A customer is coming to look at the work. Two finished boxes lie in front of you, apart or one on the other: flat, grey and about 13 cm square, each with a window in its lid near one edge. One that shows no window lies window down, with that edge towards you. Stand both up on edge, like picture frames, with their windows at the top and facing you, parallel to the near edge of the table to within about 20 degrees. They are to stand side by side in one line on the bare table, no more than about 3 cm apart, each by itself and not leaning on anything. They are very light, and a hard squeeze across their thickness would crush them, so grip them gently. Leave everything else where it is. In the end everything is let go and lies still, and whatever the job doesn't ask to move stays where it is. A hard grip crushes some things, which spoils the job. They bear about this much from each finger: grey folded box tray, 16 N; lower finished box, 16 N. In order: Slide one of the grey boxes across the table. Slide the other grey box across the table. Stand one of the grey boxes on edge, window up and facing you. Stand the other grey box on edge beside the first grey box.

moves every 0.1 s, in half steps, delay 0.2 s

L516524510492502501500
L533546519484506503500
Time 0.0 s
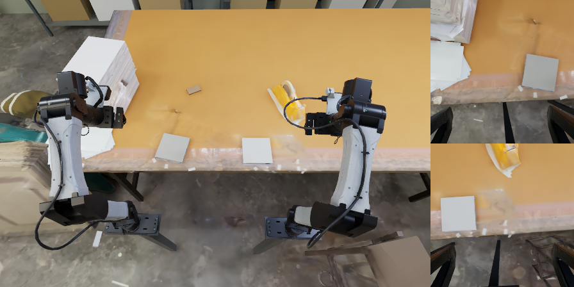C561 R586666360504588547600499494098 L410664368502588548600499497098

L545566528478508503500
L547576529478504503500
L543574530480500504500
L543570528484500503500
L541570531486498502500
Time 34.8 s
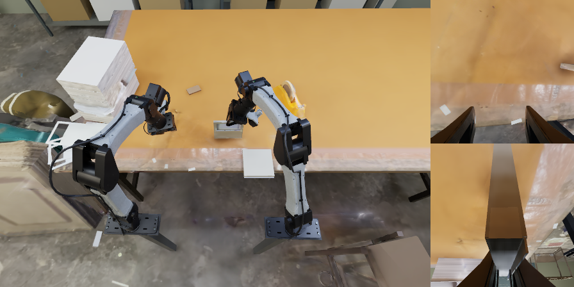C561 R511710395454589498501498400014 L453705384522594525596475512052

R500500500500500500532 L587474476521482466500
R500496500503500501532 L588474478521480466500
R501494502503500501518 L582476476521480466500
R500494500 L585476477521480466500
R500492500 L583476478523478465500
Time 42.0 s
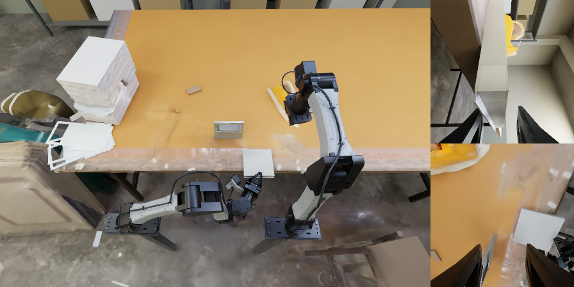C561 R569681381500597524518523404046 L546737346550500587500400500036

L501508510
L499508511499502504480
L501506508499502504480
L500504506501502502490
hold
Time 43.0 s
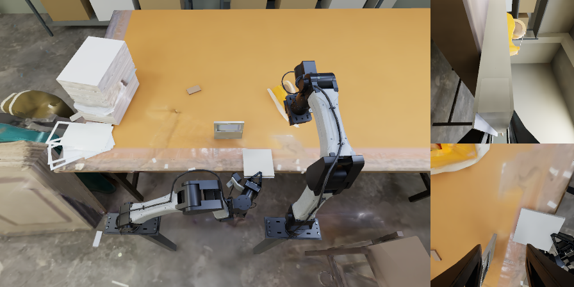C561 R568681381500597524518524404046 L546738348551501586502400500015

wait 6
L491454497
L483408493
L460374488495502510500
L452344482490504514500
L434352479479506519500
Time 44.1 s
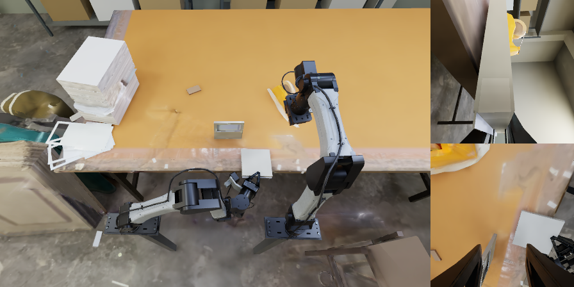C561 R568681381500597524518524404046 L542733347551505586508400501014

L421382477470508524500
L414436479463508529500
L411474484460506532500
L421500490464504531500
L415506491460502527500
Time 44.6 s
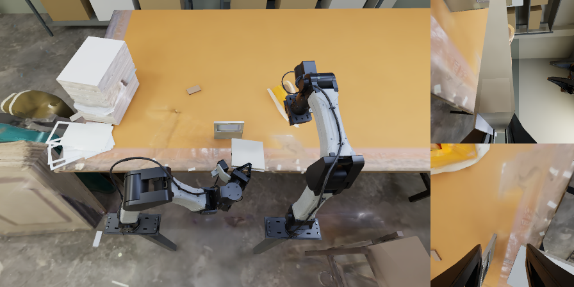C561 R568681381500597524518524404046 L528706344554522581518403514014

L409500491459500524500
L414494494462498519500
L411490499459496515500
L408496500456496514500
L422496500462496512500
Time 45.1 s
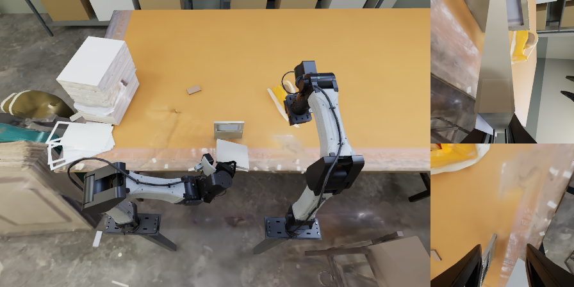C561 R568681381500597524518524404046 L513704345550546573531411534014

L423486502458496507500
L423482504453494505500
L440476504463494501500
L439472507461494498500
L435478508455494498500
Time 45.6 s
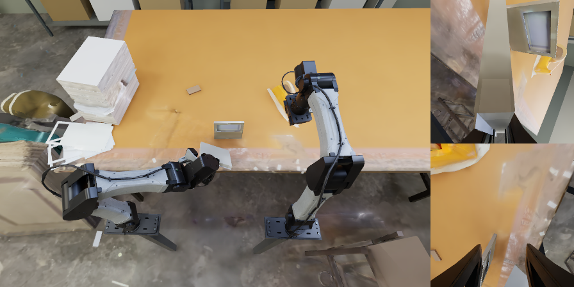C561 R568681381500597524518524404046 L496704350542567561535426558014

L427478521448488496500
L429472527447486492500
L440474521446488488500
L445482520446490488500
L454490521444490489500
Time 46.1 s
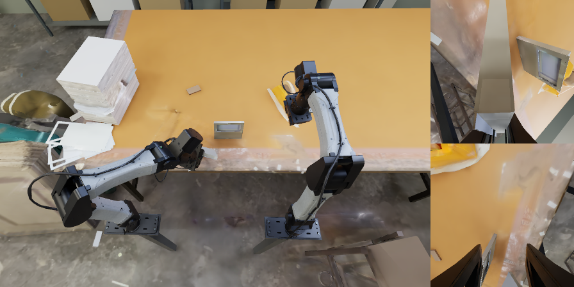C561 R568681381500597524518524404046 L482703358538582543526445580014

L461492521446490488500
L470490524447490485500
L474488525448488483500
L481488527448486481500
L484488528450484480500
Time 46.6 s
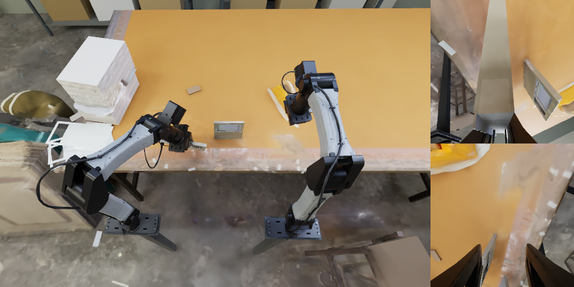C561 R568681381500597524518524404046 L473704370541589520512473596014

L491488538459486484500
L496488547466490486500
L501488548475494489500
L506488546483498493500
L509490535488500495500
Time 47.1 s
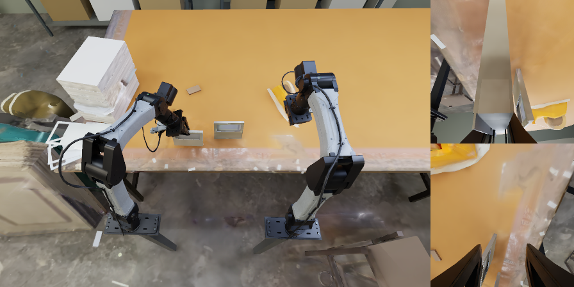C561 R568681381500597524518524404046 L470705384548588505500494600014

L513488527491500497500
L507488510493500498500
L508490506494500500500
L510490505
L514490510
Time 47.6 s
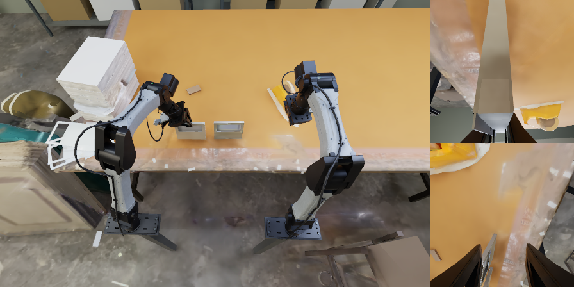C561 R568681381500597524518524404046 L471706392549587502501497600014

L513492506
L510490499
L511490496
L515490495
L518492496
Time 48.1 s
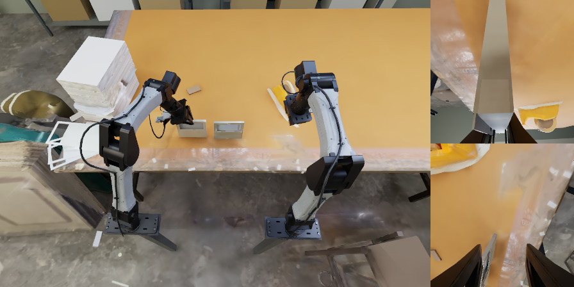C561 R568681381500597524518524404046 L473707395549587502501497600014

L519494494
L516490491
L511488490
L510486491
L510486491
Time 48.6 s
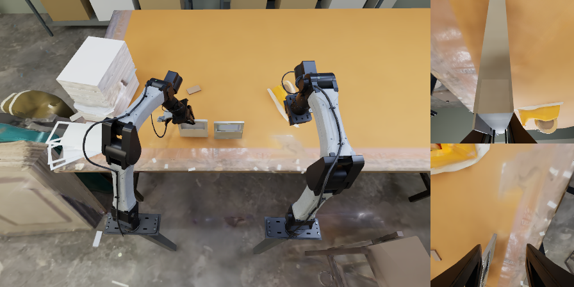C561 R568681381500597524518524404046 L474708396549587502501498600014

L510486491
L507488489
L503492491
L500498494
L499496496
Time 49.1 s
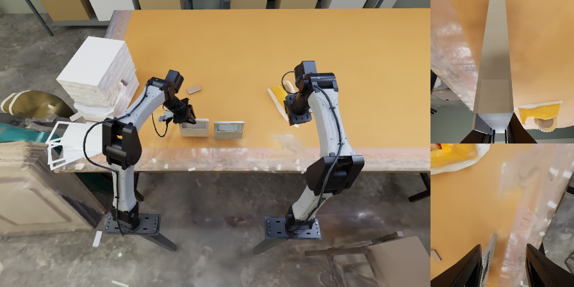C561 R568681381500597524518524404046 L475707395549587501500499600014

hold
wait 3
L507502502
L513506502
L513510502
L509514503
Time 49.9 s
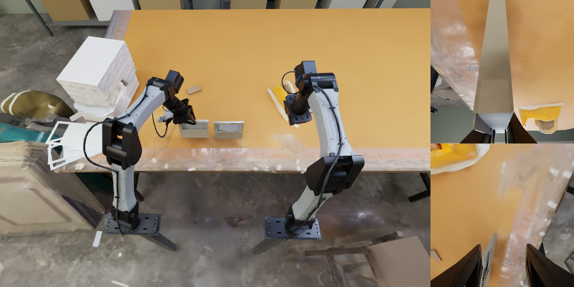C561 R568681381500597524518524404046 L476707395549587500500500600014

L504520505
L499524504
L499524503
L499520503
L499518503
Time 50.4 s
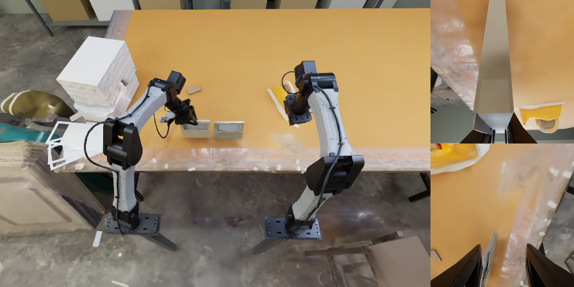C561 R568681381500597524518524404046 L477708395549587500500499600014

L498518501
L498518501498498501531
L498516501498498501531
L498514501498498501518
L498510501
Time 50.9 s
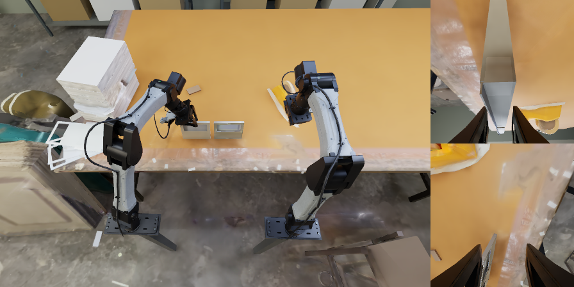C561 R568681381500597524518524404046 L477709395549587501500499600044

L498506501
L498504501
L498474501
L498446501
L489418493504500501500
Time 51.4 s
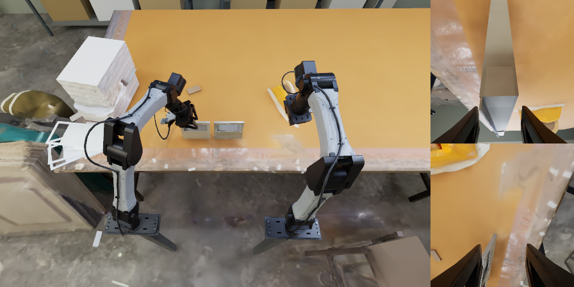C561 R568681381500597524518524404046 L477709395549587501500499600044

L480404483508500499500
L456418462511500503500
L437416453517502501500
L429420456523502501500
L420438459523502501500
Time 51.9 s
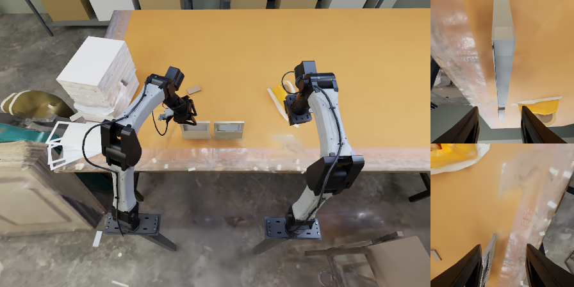C561 R568681381500597524518524404046 L474698392550587503499497600044

L423458462522504503500
L426470467520504504500
L450472482520504502500
L458472486520506502500
L463476489517506501500
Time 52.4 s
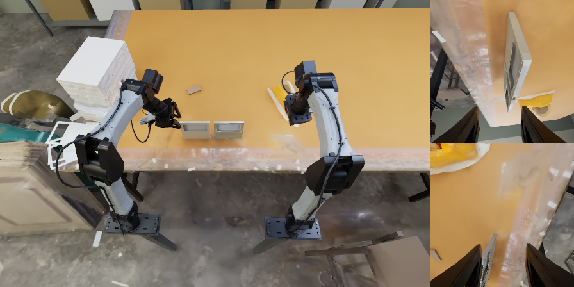C561 R568681381500597524518524404046 L460692384549586510497490599044

L460478486515504501500
L464476486515504501500
L473474488515504500500
L477474488515506500500
L480476490515504500500
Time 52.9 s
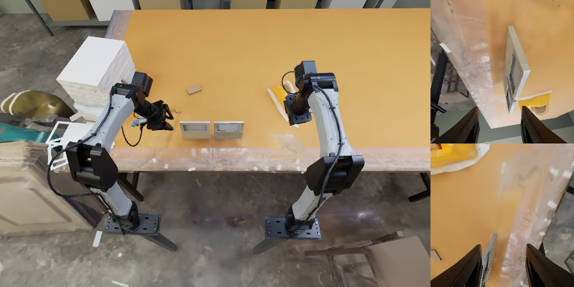C561 R568681381500597524518524404046 L454692382549586514498486599044

L480478490513504500500
L480476490513504500500
L483476493512504498500
L487478494510504499500
L494478494510504499500
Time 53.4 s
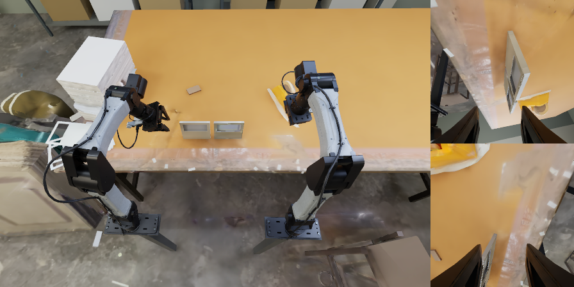C561 R568681381500597524518524404046 L450691381549586515498483599044

L496478495510504499500
L496480495510504499500
L496478495510504499500
L497480497508502499500
L497488499
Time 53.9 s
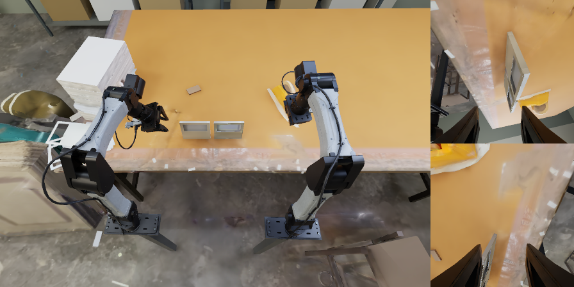C561 R568681381500597524518524404046 L450690380549586517499481598044

hold
hold
hold
hold
hold
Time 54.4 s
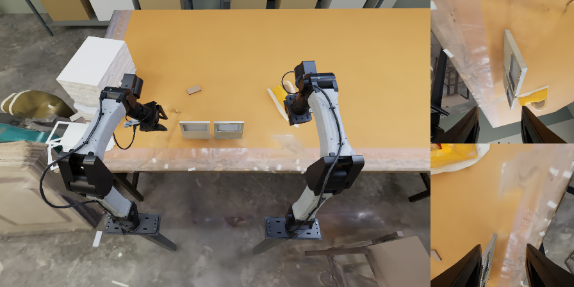C561 R568681381500597524518524404046 L450688380549585518500479598044

hold
hold
hold
hold
hold
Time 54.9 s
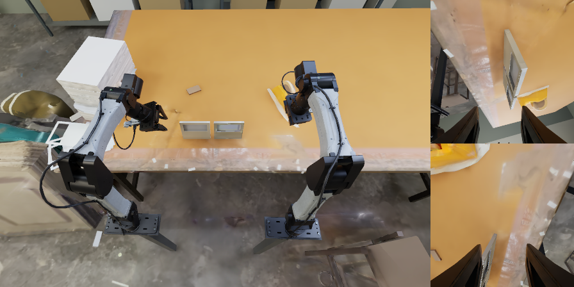C561 R568681381500597524518524404046 L450688380549585518500479598045

hold
hold
hold
hold
hold
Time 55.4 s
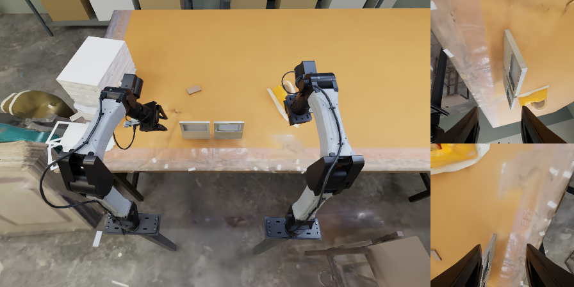C561 R568681381500597524518524404046 L450688380549585518500479598045

done
